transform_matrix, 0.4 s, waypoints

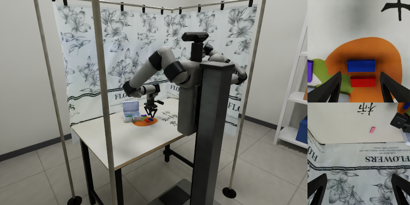R 274 -252 349, 55 4 -83, 0 100 5, 89. L 382 -13 38, 0 0 -100, -98 18 0, 53. Camera -625 811 618, 72 -61 -34, -65 -76 0
right matrix: -0.833 -0.002 0.554 0.274 0.028 0.999 0.045 -0.252 -0.553 0.052 -0.832 0.349; gripper: 0.089
left matrix: -0.183 -0.983 -0.003 0.382 -0.983 0.183 -0.003 -0.013 0.004 0.002 -1.000 0.038; gripper: 0.053

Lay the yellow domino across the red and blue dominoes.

left matrix: -0.425 -0.905 0.012 0.449 -0.905 0.425 0.001 0.060 -0.006 -0.010 -1.000 0.075; gripper: 0.034
